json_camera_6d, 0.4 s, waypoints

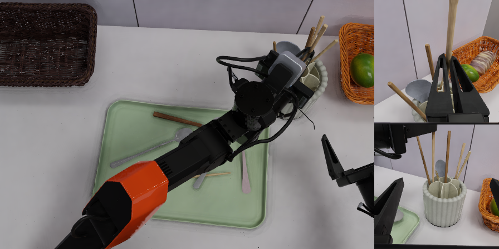R 286 12 727, -33 -91 25, 94 -32 10, 96. L 214 -124 737, 66 -70 27, 75 63 -21, 5. Camera 925, 0 -33 -94
{"right": {"position": [0.286, 0.012, 0.727], "rotation": [0.010, -0.264, -0.964, 0.943, -0.320, 0.097], "gripper": 0.096}, "left": {"position": [0.214, -0.124, 0.737], "rotation": [0.020, -0.337, -0.941, 0.751, 0.627, -0.208], "gripper": 0.005}}

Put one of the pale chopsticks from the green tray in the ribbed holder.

{"right": {"position": [0.287, 0.011, 0.727], "rotation": [0.011, -0.261, -0.965, 0.942, -0.320, 0.098], "gripper": 0.096}, "left": {"position": [0.217, -0.127, 0.729], "rotation": [-0.025, -0.316, -0.949, 0.751, 0.621, -0.226], "gripper": 0.000}}
